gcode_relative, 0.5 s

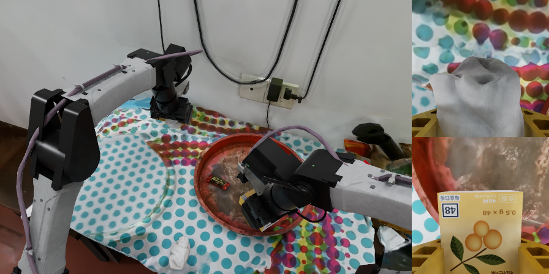R 189 -129 103, 27 16 -95, 54 -84 1, 45. L 463 93 123, 31 -6 -95, -22 -98 -1, 51. Camera -97 -6 674, 66 1 -75, 1 -100 0

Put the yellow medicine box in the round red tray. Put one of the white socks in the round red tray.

T1 G91 G1 X33.4 Y-33.0 Z-5.7 A0.1 B0.3 C-3.0 S41.6
T2 G91 G1 X-26.6 Y-68.9 Z-3.3 A0.0 B-0.3 C-6.8 S47.7
